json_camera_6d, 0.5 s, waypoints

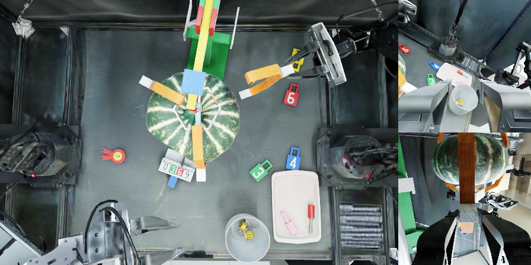R 217 -151 631, -92 36 15, 35 93 -6, 22. L -40 191 475, 93 -6 35, 24 83 -50, 34. Camera 853, 0 -9 -100
{"right": {"position": [0.217, -0.151, 0.631], "rotation": [0.159, 0.008, 0.987, 0.350, 0.935, -0.064], "gripper": 0.022}, "left": {"position": [-0.040, 0.191, 0.475], "rotation": [0.260, -0.557, -0.788, 0.243, 0.828, -0.505], "gripper": 0.034}}

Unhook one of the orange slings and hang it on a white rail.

{"right": {"position": [0.254, -0.250, 0.699], "rotation": [0.236, 0.134, 0.962, -0.170, 0.981, -0.095], "gripper": 0.010}, "left": {"position": [-0.040, 0.191, 0.475], "rotation": [0.260, -0.559, -0.788, 0.243, 0.827, -0.507], "gripper": 0.034}}
